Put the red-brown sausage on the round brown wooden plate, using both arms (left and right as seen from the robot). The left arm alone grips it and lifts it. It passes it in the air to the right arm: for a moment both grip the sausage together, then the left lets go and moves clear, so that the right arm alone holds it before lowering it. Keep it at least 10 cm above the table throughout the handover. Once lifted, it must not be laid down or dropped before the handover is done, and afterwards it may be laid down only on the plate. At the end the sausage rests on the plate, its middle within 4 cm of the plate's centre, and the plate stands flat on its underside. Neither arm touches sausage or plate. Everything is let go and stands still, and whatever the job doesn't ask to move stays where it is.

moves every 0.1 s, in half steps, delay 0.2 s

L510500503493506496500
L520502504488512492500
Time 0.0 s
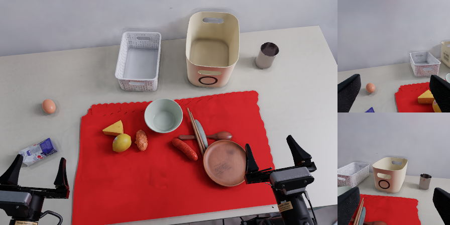C563 R557666309482501598598499518099 L417665301506501600599509494100

L535502508476518489500
L543504510467522484500
L549506512461522483500
L549508512459522482500
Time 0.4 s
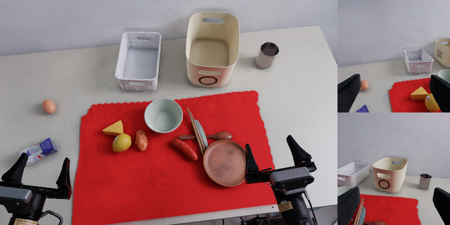C563 R557666309482501598598499518099 L421665302513508599599505487100

L550510514457518484500
L549510516454516485500
L551512517454510487500
L556514516452506486500
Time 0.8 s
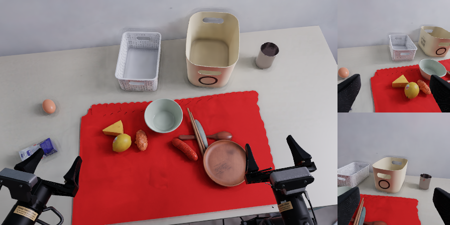C563 R557666309482501598598499518099 L429666304526531592596491475100

L554518513453504489500
L544512513467496493500
L548514516468490497500
L559514521465482498500
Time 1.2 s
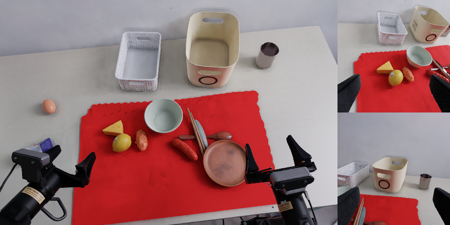C563 R557666309482501598598499518099 L437667306533548581594479474100

L570516524463476500500
L574518523464470502500
L578524518468466503500
L554518513478472504500
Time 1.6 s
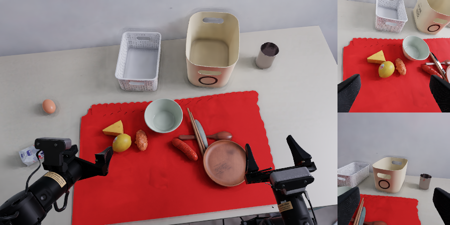C563 R557666309482501598598499518099 L450669309527566570596473488100

L553518511482470503500
L561520511482468503500
L553516511487472502500
L555520510487470501493
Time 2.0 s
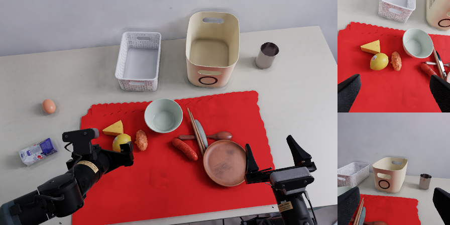C563 R557666309482501598598499518099 L460672311516575565597475505100

L561524511485468500493
L554522509485472500500
L556528508482472497492
L562532507479470494492
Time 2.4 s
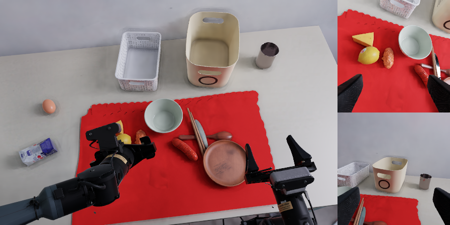C563 R557666309482501598598499518099 L472675313507579561595475521093

L557530506481472495500
L559532506479474492492
L562536507476474491493
L552532507477478491500
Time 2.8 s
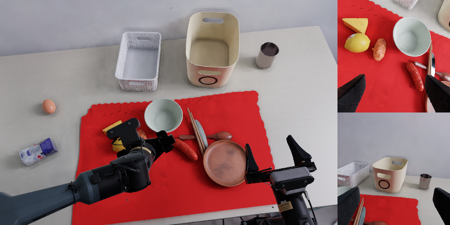C563 R557666309482501598598499518099 L483679315503585553590474536084

L554536509474480488492
L557540510470482487492
L548534507474486488500
L550540506470488489492
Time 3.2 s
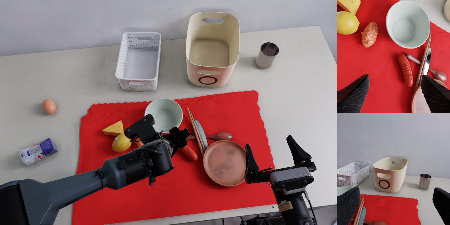C563 R557666309482501598598499518099 L494684317503590543583473549074

L552544507468490487492
L545538504472492490500
L537542502474494490500
L529540502475494493500
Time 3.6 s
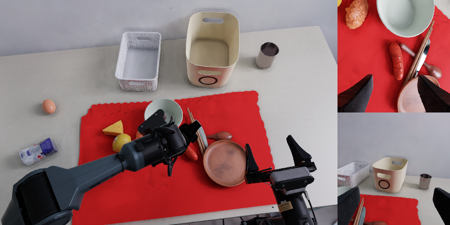C563 R557666309482501598598499518099 L504690319509596527576475560064

L527538501477496493500
L523532498479496494500
L515524498485498496500
L511520499487498496500
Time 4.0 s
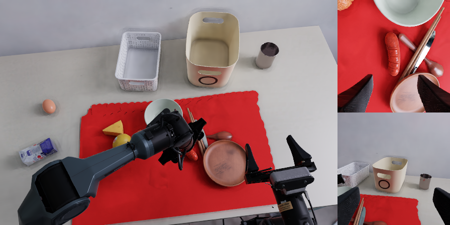C563 R557666309482501598598499518099 L509695320513598518573478565064

L509518498488500497500
L509518498488500499500
L509518498488500499500
L507518498488498499500
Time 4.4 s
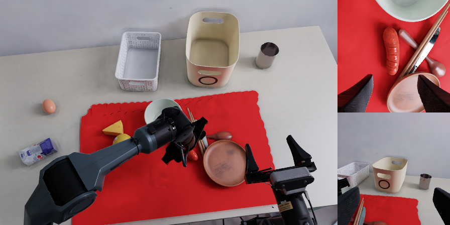C563 R557666309482501598598499518099 L511698321516598511572481567064

L507518498488498499500
L503514497492500500500
L501508496
L499504498
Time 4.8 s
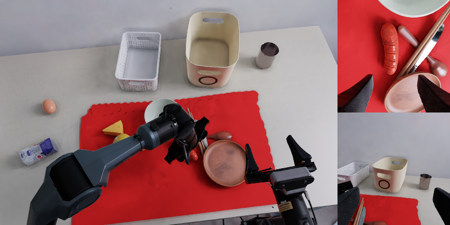C563 R557666309482501598598499518099 L512700321517598507571482569064

L499502498
L497504497
L497504495
L497504497
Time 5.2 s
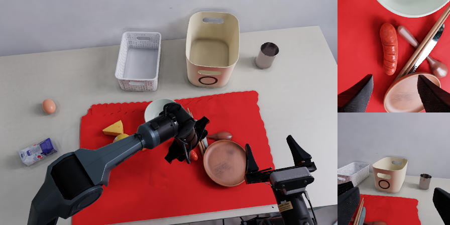C563 R557666309482501598598499518099 L513701322517598507571483569064

hold
hold
hold
hold
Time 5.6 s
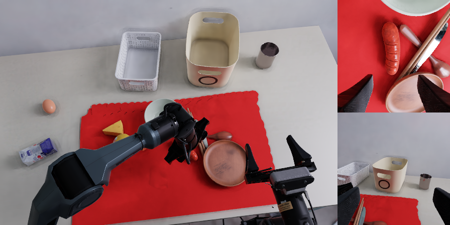C563 R557666309482501598598499518099 L512701321517598505571484568064

L499516504498498501489
L496534505495498505489
L498556508494498507483
L500570506493498509488
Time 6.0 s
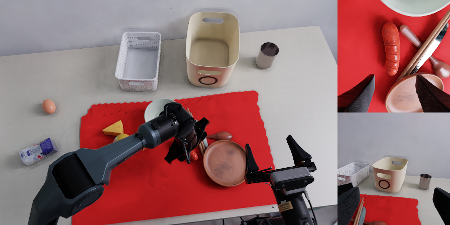C563 R557666309482501598598499518099 L512702321516599505571485569057

L503562505495500505494
L505552504
L509534505
L511526505
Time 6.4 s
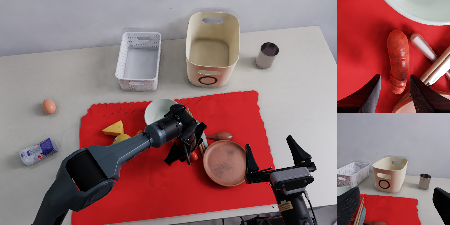C563 R557666309482501598598499518099 L511713322511599500571493570043

L505516504502500499460
L504510501502500499460
L502506501500500500472
L502506501500500500474
